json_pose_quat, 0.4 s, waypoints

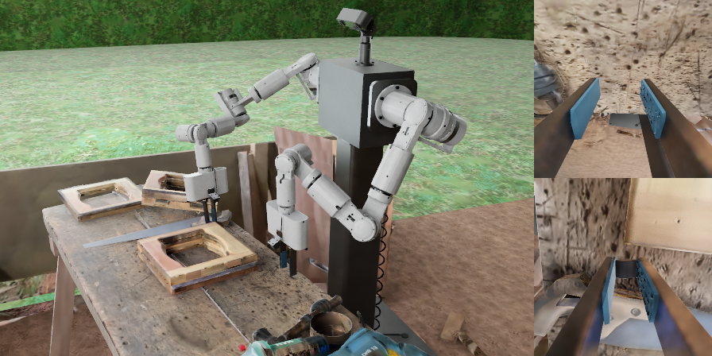R 477 -190 50, -5 15 -99, 95 31 0, 19. L 377 296 95, -4 -1 -100, 19 -98 0, 41. Camera 944 1679 913, -32 -88 -34, -94 34 0
{"right": {"position": [0.477, -0.190, 0.050], "rotation": [0.064, -0.587, -0.806, -0.046], "gripper": 0.019}, "left": {"position": [0.377, 0.296, 0.095], "rotation": [0.001, 0.995, 0.098, -0.023], "gripper": 0.041}}

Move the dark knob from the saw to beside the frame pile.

{"right": {"position": [0.454, -0.200, 0.093], "rotation": [0.072, -0.700, -0.708, -0.054], "gripper": 0.000}, "left": {"position": [0.378, 0.293, 0.096], "rotation": [0.000, 0.995, 0.095, -0.022]}}
